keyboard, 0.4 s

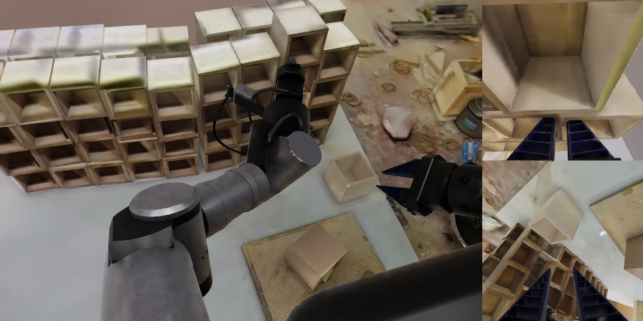R 331 630 411, -40 73 56, -41 40 -82, 32. L 126 496 625, 8 0 100, 0 -100 0, 14. Camera 806, 3 81 59, 100 -4 0

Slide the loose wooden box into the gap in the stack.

R> d10 f9 w30 k10 e13 L> x14
